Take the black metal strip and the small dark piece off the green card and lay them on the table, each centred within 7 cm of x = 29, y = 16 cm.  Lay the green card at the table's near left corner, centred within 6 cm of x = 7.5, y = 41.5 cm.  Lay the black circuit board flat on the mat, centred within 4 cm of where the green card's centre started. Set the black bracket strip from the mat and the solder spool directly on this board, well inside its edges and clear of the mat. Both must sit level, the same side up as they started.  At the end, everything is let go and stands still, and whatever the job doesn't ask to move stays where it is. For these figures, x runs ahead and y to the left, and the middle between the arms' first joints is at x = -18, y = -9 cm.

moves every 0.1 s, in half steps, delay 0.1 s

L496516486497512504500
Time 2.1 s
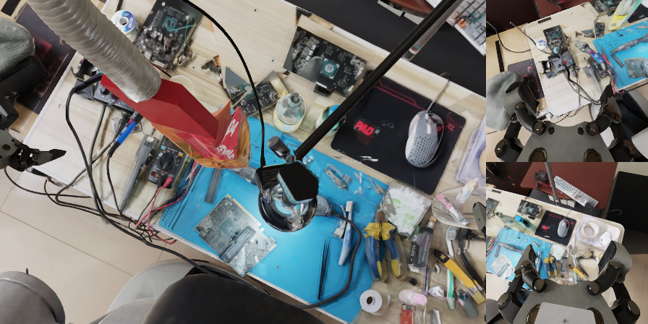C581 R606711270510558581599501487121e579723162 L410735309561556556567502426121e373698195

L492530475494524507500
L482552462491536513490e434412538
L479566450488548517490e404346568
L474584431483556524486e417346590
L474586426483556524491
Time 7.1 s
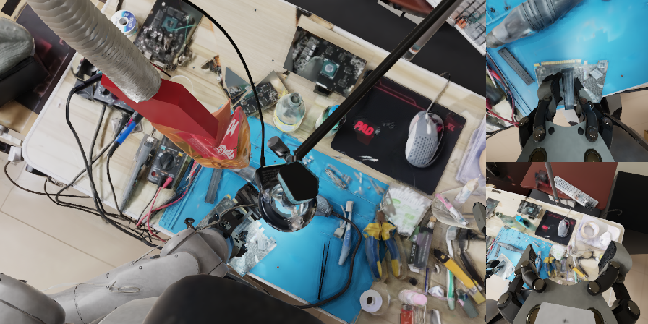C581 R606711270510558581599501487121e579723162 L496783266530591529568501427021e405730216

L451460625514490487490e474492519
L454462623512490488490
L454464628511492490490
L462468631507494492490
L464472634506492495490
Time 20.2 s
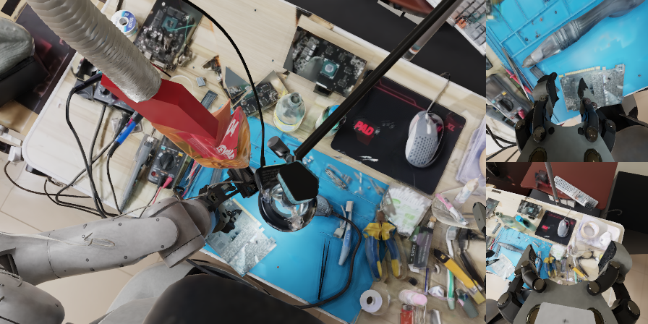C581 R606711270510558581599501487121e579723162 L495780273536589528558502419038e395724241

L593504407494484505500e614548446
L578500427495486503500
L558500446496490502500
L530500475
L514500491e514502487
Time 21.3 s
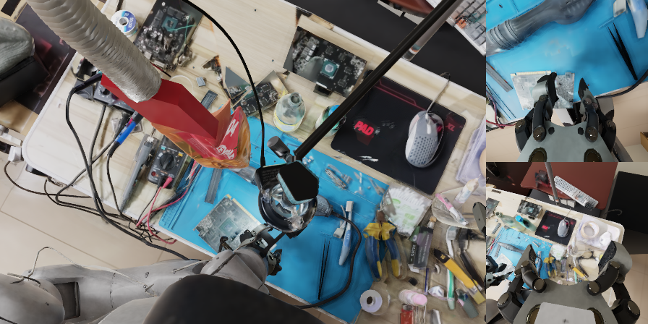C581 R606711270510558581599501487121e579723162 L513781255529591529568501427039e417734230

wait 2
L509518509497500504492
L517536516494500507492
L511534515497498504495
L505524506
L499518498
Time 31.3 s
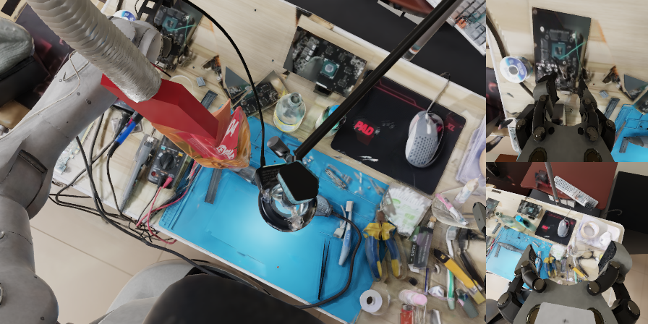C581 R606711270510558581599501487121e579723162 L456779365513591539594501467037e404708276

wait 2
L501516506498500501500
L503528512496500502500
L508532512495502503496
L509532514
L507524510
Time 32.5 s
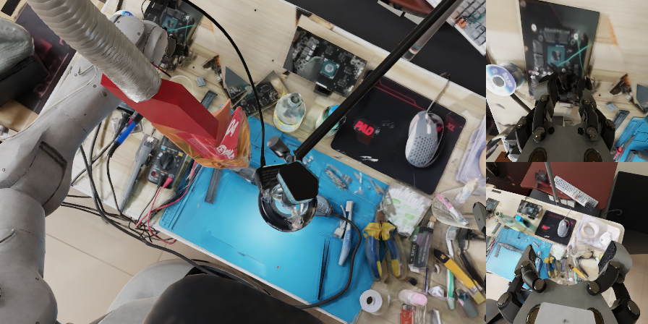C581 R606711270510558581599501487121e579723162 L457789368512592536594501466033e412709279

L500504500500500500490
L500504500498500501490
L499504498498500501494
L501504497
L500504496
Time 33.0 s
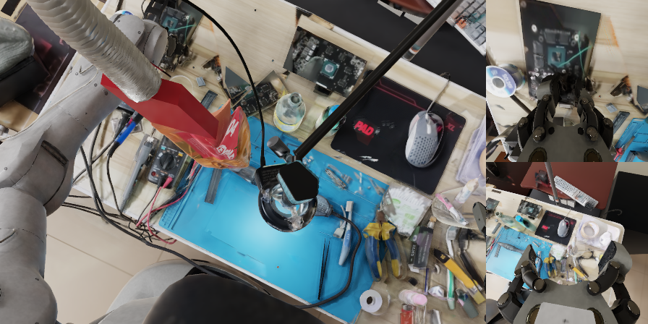C581 R606711270510558581599501487121e579723162 L457789369512592536594501467025e413709279

L500504496
L496504497500502500489
L491504500500502500489
L491504500498500501492
L493502499
L495502498500498500485
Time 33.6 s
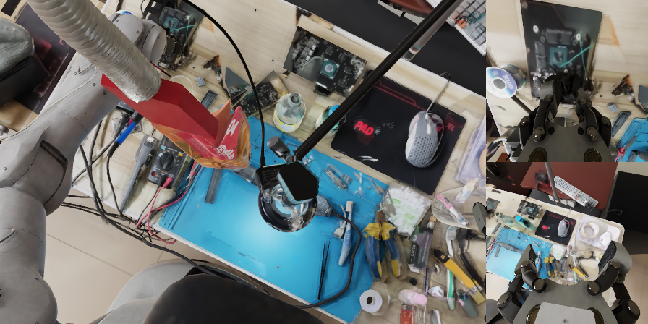C581 R606711270510558581599501487121e579723162 L457789369512592536594501466015e412709279

L495502498500500500486
L496502500500500500491
L496502500498500501491
L496502500500498500491
hold
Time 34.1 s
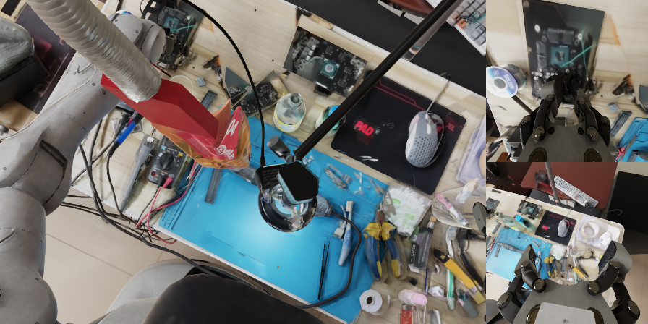C581 R606711270510558581599501487121e579723162 L456789369512592536594501466011e412709279

hold
hold
hold
L499502498498500501514
hold
hold
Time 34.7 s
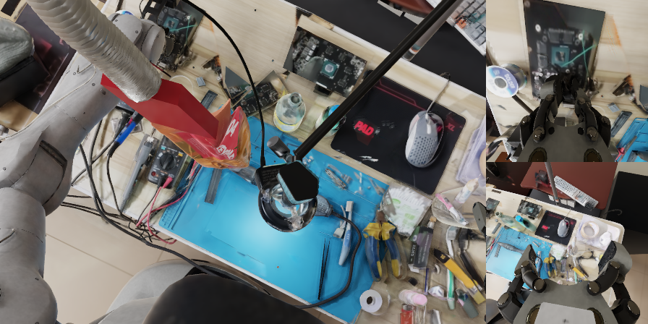C581 R606711270510558581599501487121e579723162 L456789369512592536594501466016e412709279

L499502498501500502493
L497502499501500502492
L497502499500500500494
hold
hold
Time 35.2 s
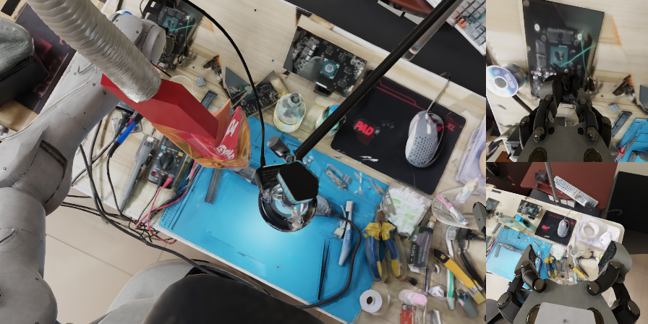C581 R606711270510558581599501487121e579723162 L456789369512592536594501466016e412709279

hold
L500504500
L500504500
L499504498500500500486
L499504498500500500486
L501504497500500500491
L501504497500500500491
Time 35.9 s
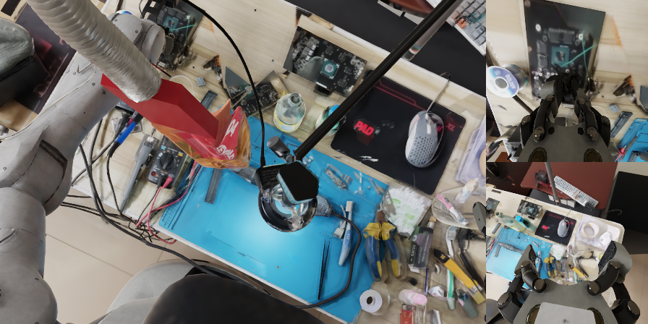C581 R606711270510558581599501487121e579723162 L456789369512592536594501466011e412709279

L501504497500500500491
L501504497
L501504497
L501504497
L501504497
L501504497
L501504497
L501504497
L501504497
L501504497
L501504497
L501504497
L501504497
L501504497
L501504497498500501514
L501504497498500501507
L501504497
L500504496
L500504496
L500504496
L500506496
L502506495
L502506495
L502506495
L502506495
L501506493
L501506493
L502506495500502500484
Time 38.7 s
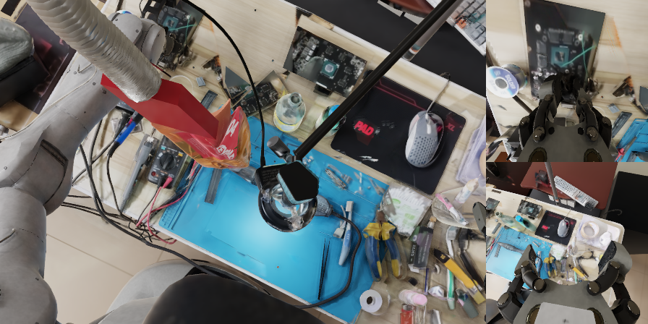C581 R606711270510558581599501487121e579723162 L456789369512592536594501467017e413709279

L500506496500502500484
L499506494498500501491
L499506494498500501491
L500506496498500501491
L500506496
L499506494
L499506494
L499506494
L499506494
L499506494
L499506494
L499506494
L499506494
L499506494
L499506494
L499506494
L499506494
L496504497
L494500501
L488500503
L483500506
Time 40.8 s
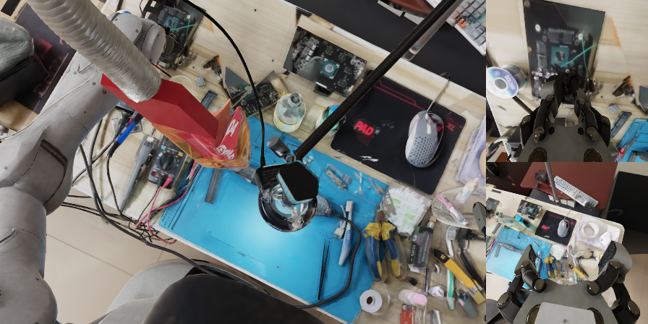C581 R606711270510558581599501487121e579723162 L456789369512592536594501466011e412709279

L483496506
L486490504
L495482503
L504474503
L513472505
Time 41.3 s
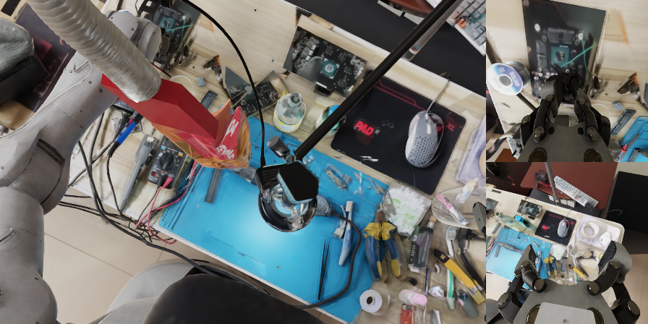C581 R606711270510558581599501487121e579723162 L454788368511593535594502466011e411708279

L519472502
L513478505
L506484508
L502488510
L502488510
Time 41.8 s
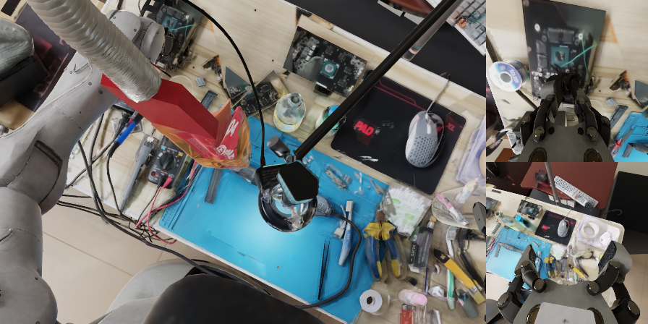C581 R606711270510558581599501487121e579723162 L456786368511593535594502466011e411708279

L504488509
L504488509
L503490507
L501494506
L500496504
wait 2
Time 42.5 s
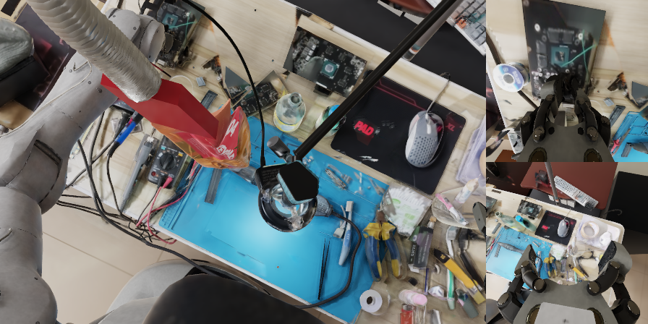C581 R606711270510558581599501487121e579723162 L456785369511593536594501466011e410708279

hold
L511490490506512495491
L523478483510522489491
L535472466512532483491
L545464459515540480491
L549462448514542478491
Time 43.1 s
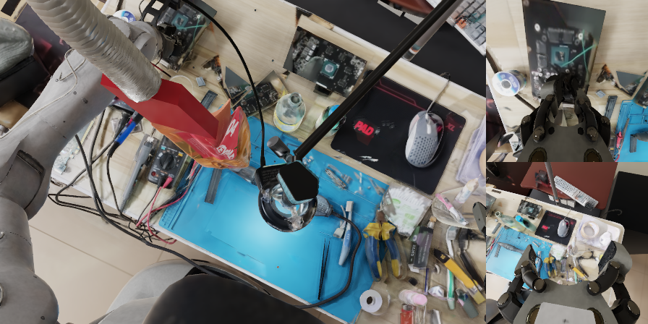C581 R606711270510558581599501487121e579723162 L462779365527588540586496449011e402708275

L550462443514540478491
L553458430514538482491
L557452420511538486491
L551452407507538492491
L540456403505536497491e468494475
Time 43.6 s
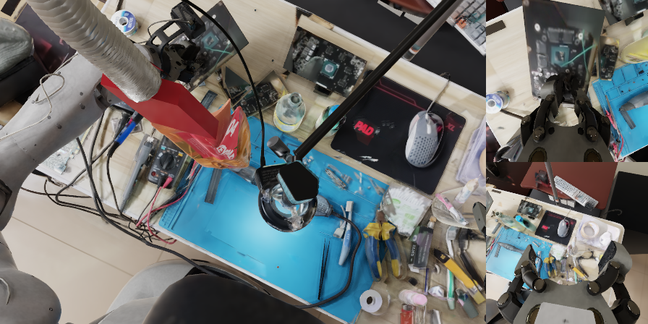C581 R606711270510558581599501487121e579723162 L476767348555576535561492421011e389707268

L526468392502536504491e468492475
L516476389500534509491
L505496385500536513491
L503510381502536513491
L495528383501536515491
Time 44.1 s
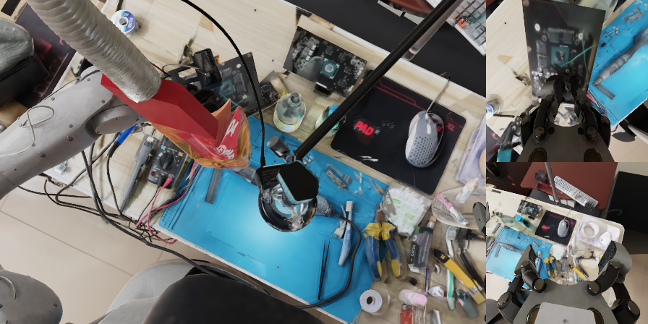C581 R606711270510558581599501487121e579723162 L481760321559579518533497406011e381703264

L491534383499536516491
L490540385497536517491e491506482
L493542386497536517491e500516482
L506540387497536517491
L514538385499538516491
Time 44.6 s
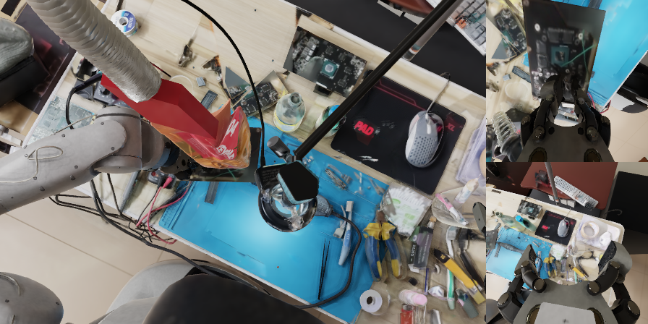C581 R606711270510558581599501487121e579723162 L479769293548588501501500400011e378703260

L530532386501538511491
L541530390502536508491
L550536396503532505491
L556544403503528505491
L543548427500520504491e548552475
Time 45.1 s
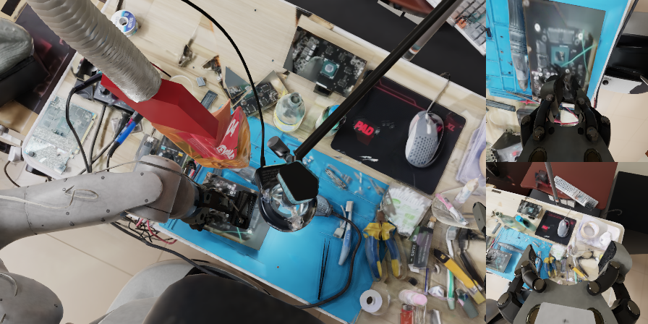C581 R606711270510558581599501487121e579723162 L487779267538592490471502404011e386712258

L531550448500514500491e534538473
L512540474
L503526483
L502512495
L501506493
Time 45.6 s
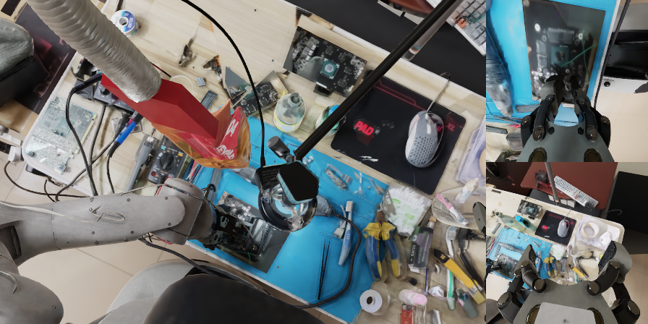C581 R606711270510558581599501487121e579723162 L492788260536593488463503407011e393719255

L501502493
L501502493
L501502493
L501502493
L500500496
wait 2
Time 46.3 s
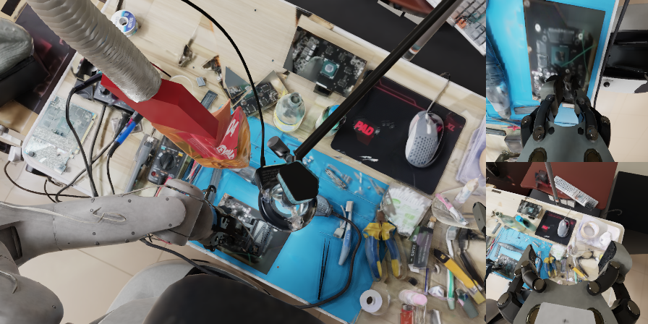C581 R606711270510558581599501487121e579723162 L492789259536592488463502407011e393719254

L499500498498500501514
L499500498498500501506
hold
hold
hold
hold
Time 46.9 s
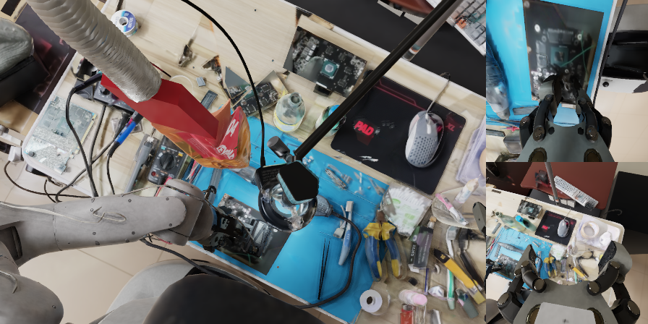C581 R606711270510558581599501487121e579723162 L492789259536592487463501407017e393719254

hold
L502480504500494500500
L501460506500488500500
L501460517502470499500
L499474525502456499500
L498484523500452500506
L498486523500452500506
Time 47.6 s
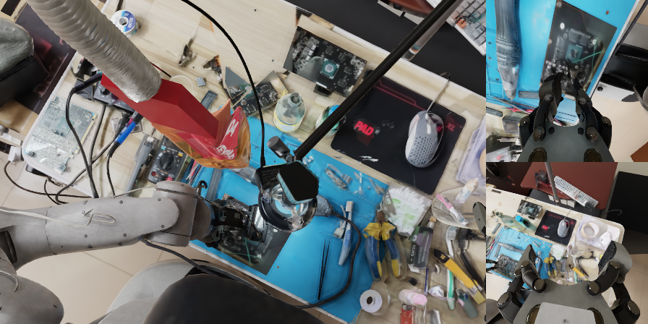C581 R606711270510558581599501487121e579723162 L492782263537593497488502401018e391719252

L496488524499452498507
L494490525501452497500
L490494527502452499506
L491498524499452498500
L490500527499450498506
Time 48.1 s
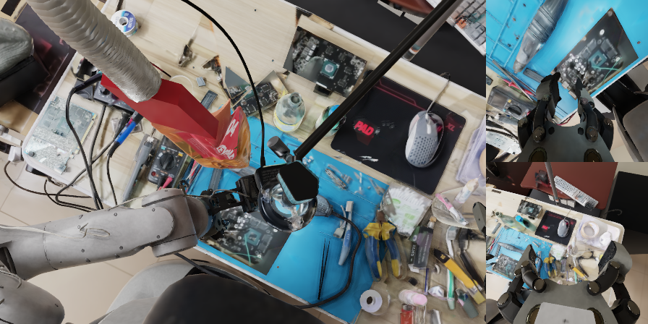C581 R606711270510558581599501487121e579723162 L491779271535592515534503406027e392722244

L489500527499450498500
L489502527499452498505
L485504529500452500500
L484504527502452499505
L484506527501452497500
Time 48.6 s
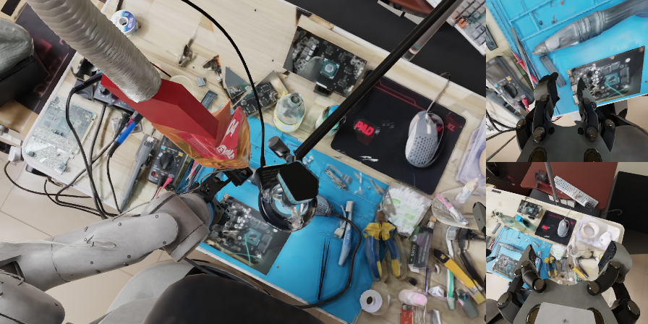C581 R606711270510558581599501487121e579723162 L487780280526592530572502431035e396726237

L484508527499452498506e526514476
L483508530502450499500
L488506521502462499500
L491506513500472500500
L494502507500486500500e526512461
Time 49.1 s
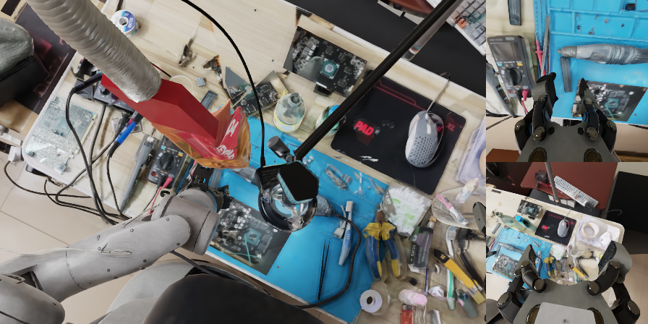C581 R606711270510558581599501487121e579723162 L483781286513591539594502465041e402730232

Le519508465
hold
hold
hold
hold
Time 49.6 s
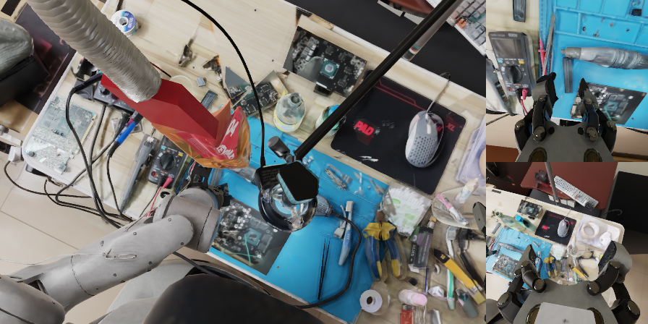C581 R606711270510558581599501487121e579723162 L483781287511591539595502469041e406731227

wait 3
L503522516496500502493
L506542532492498502493
L504538527495498503495e533510491
L501526511e524506475
L500520496
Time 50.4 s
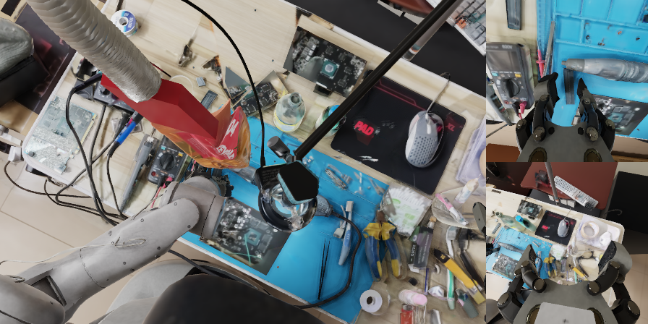C581 R606711270510558581599501487121e579723162 L484787292510592537595502468034e409732228

L498514496
L501506497499500498476
L501504497499500498476
L499502498498500501486
L499502498498500501491
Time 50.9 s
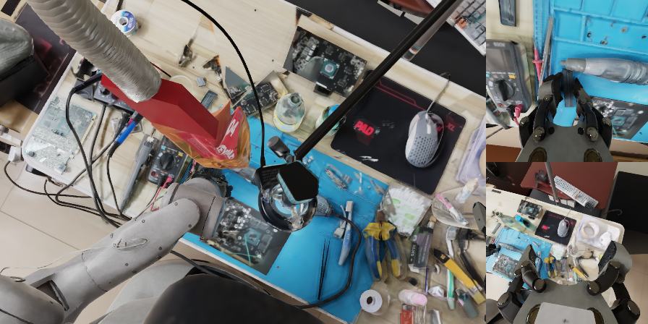C581 R606711270510558581599501487121e579723162 L484789291511592537595502469019e410732226

L499502498500500500491
L499502498500500500492
hold
hold
hold
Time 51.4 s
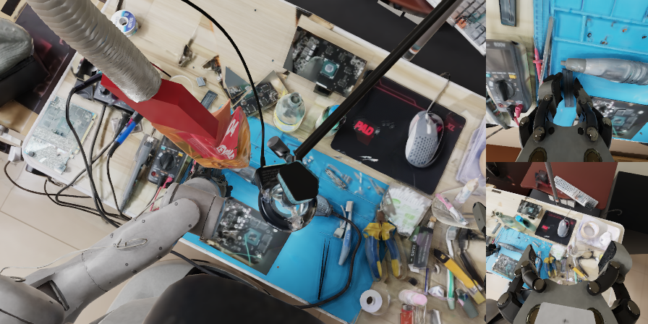C581 R606711270510558581599501487121e579723162 L484789291511592537595502469019e410732225

hold
L499498494
L497494488
L499474483500506500490
L500454480502510499490e493498486
L512458474502528499490e484496490
L520474464500544500490
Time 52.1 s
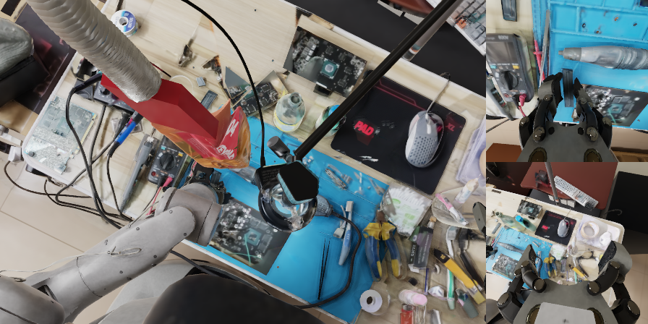C581 R606711270510558581599501487121e579723162 L484784286513593535592502462019e408732224

L521482461502550499490
L523484460502552499490
L524488462502552499490
L525488468502550499490
L525492468502550499490
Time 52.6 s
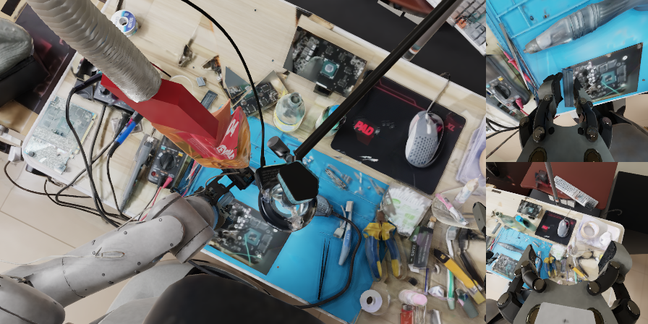C581 R606711270510558581599501487121e579723162 L489781275527593524565501424019e401729228

L527494467504550498490
L526496466502550499490
L526498466502552499490
L526500470502550499490
L525502468501550497490
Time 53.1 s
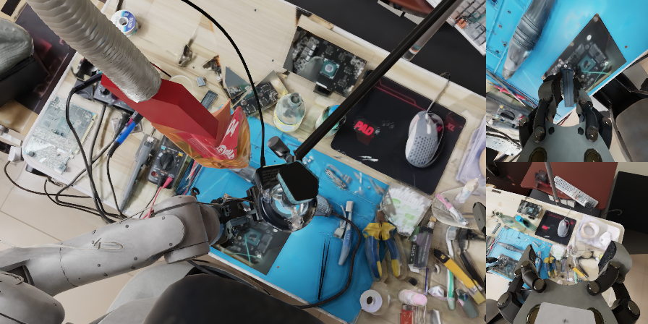C581 R606711270510558581599501487121e579723162 L496781265535593509523501403019e399728237

L525502468501550497490e502490552
L522504467502550499490e508490554
L523504469504552498490
L524506467501552497490
L524506467501550497490
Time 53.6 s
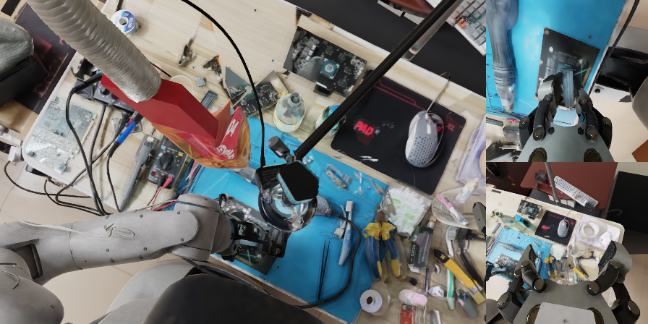C581 R606711270510558581599501487121e579723162 L501782255536593492475501403019e401726247

L527504467501550497490
L523514474499536498490
L517524485501522497490e519492531
L508524494501512497490e508490527
L502520504
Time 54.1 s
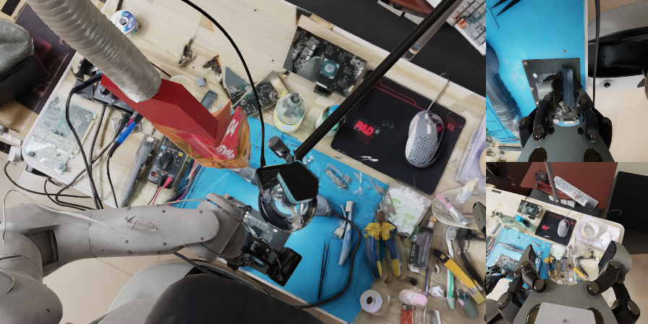C581 R606711270510558581599501487121e579723162 L506786248533592480445501416019e407725254

L500512504
hold
hold
hold
L503498501500500500514
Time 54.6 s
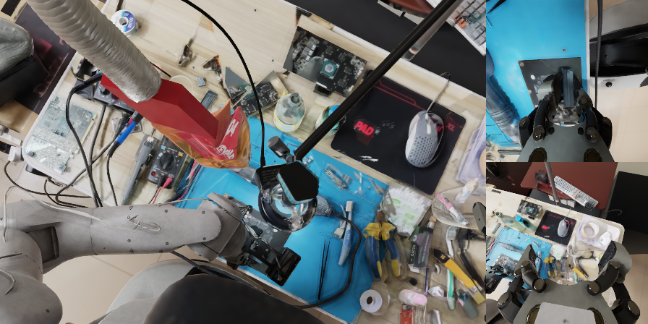C581 R606711270510558581599501487121e579723162 L506788248532592480444502417019e407725255

L501498502500500500511
L501498502500500500507
hold
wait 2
L492478511500492500500
L482458522499486498500
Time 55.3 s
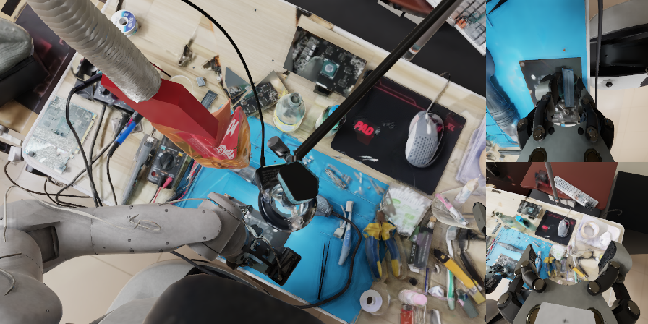C581 R606711270510558581599501487121e579723162 L505787248532593480445501416029e406724256

L455460555498468496508
L429472580498452496508
L420478598497446495510
L424476602497448493506
L432472614498450492507
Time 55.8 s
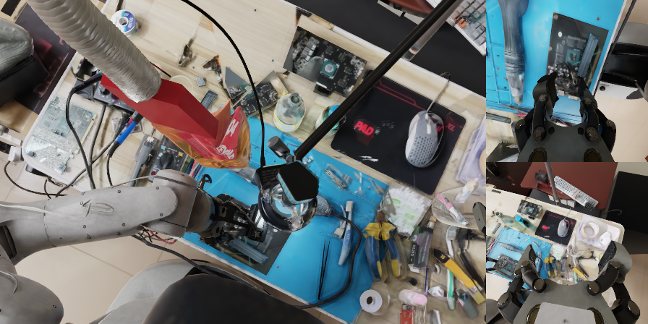C581 R606711270510558581599501487121e579723162 L492779266542590491478501402039e390717254

L439468620499452489505
L450464623501452488507
L456462627501452488505e477482489
L468460628504454489507e494500492
L473460630504452489505
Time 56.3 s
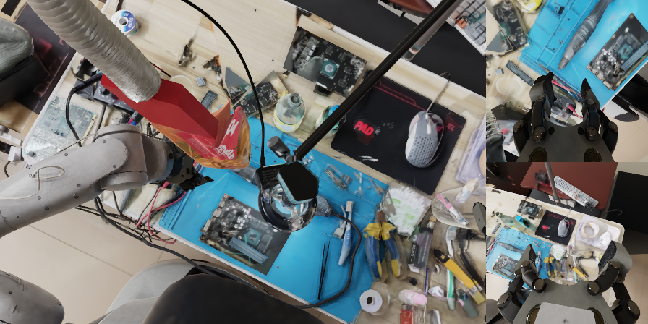C581 R606711270510558581599501487121e579723162 L479768301551585514526500403050e379709254

L479464629505454491508
L479466634506454495506
L468472628505454497507
L455476625506456499505
L435486619505460502507
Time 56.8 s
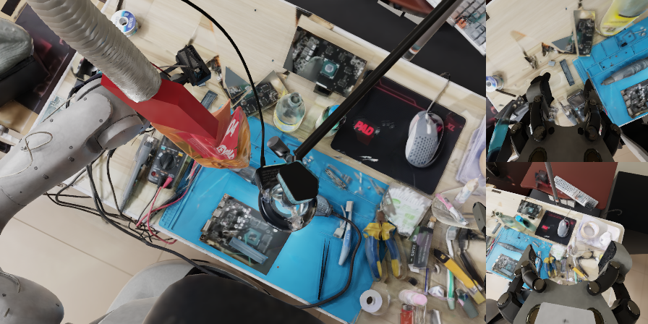C581 R606711270510558581599501487121e579723162 L472761330545582536560502420060e384711256

L423492612504462503505e523510516
L411508606499462503506e525510515
L410520600496464502500
L409530598490464507507
L414534598485464510505
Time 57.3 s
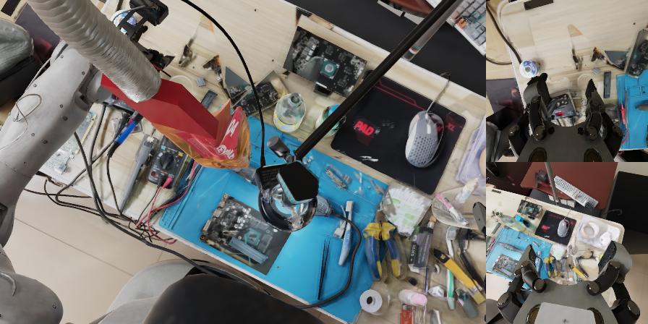C581 R606711270510558581599501487121e579723162 L451763358528583548583504444069e390712262

L419544596480466509510
L422554592478466510508
L440550570482476504510
L458540551489488496506
L474522525495494498500
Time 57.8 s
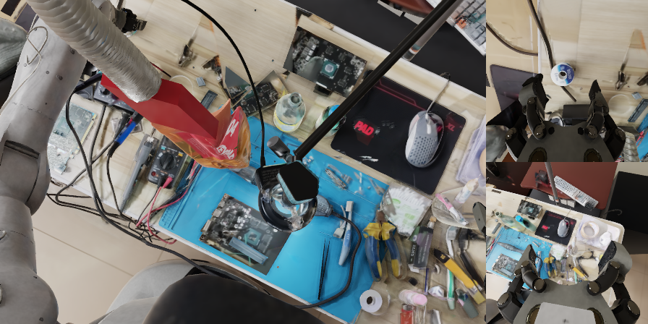C581 R606711270510558581599501487121e579723162 L432775379512591539594502466083e405707278

L492506506
hold
hold
L497502499
L499502498
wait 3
L500524500498500501493
L503548501496500502493
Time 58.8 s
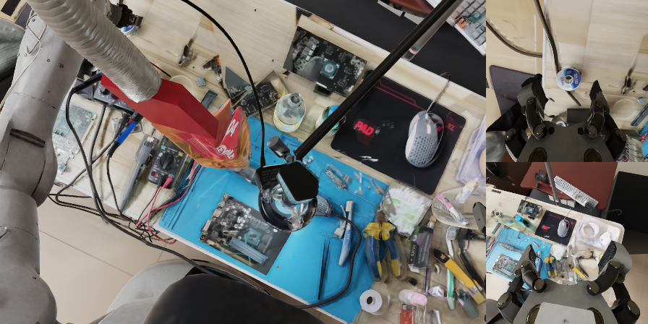C581 R606711270510558581599501487121e579723162 L430778381511592537595502468083e409705281

L504548500
L503534501
L499520503
L499512503
L501504502502500499473
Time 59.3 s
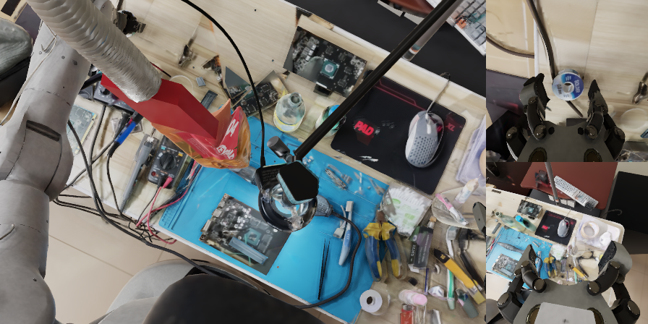C581 R606711270510558581599501487121e579723162 L431787381510593536595502468078e415703284

L501500502502500499473
L498500501500500500484
L496500502499500498490
L498500501500500500490
L500500500500500500490
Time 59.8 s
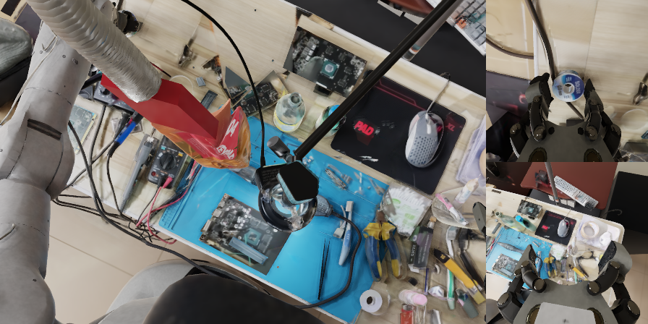C581 R606711270510558581599501487121e579723162 L431787381511593536595502467061e415703284

hold
hold
hold
hold
L508474494502502499490
L517450490504504498490
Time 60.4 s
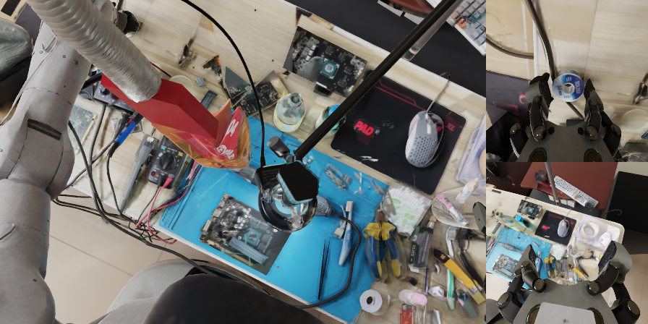C581 R606711270510558581599501487121e579723162 L431787381511593536594502467061e414704283

L553436471512518492490
L585438446517528490490
L596450423521534488490
L592458414520534486490
L587466408518532487490
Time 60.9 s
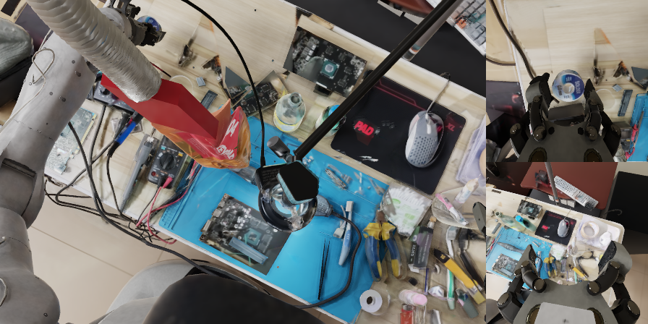C581 R606711270510558581599501487121e579723162 L450772369527586543586499449061e400712271

L589468407516532486490
L586472402509530491490e480522449
L583472399505528497490e492522460
L576482389502528499490
L566494382498528501490
